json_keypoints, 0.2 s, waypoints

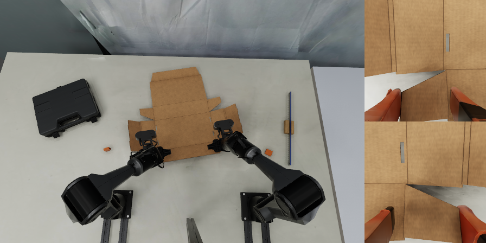R 253 -161 51, 17 0 -99, 18 -98 3, 63. L 201 155 62, 18 8 -98, 18 -98 -5, 51. Camera 60 22 971, 31 0 -95, 2 -100 0
{"right": {"points": [232.5, -161.5, 169.2, 245.2, -120.4, 49.7, 259.9, -202.3, 52.1]}, "left": {"points": [179.4, 146.1, 179.4, 207.4, 120.4, 60.1, 194.6, 190.5, 63.4]}}

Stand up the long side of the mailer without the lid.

{"right": {"points": [236.8, -148.1, 185.7, 252.6, -111.9, 67.3, 265.2, -179.1, 68.2]}, "left": {"points": [186.8, 134.3, 190.1, 214.3, 114.2, 71.9, 204.4, 167.8, 73.0]}}
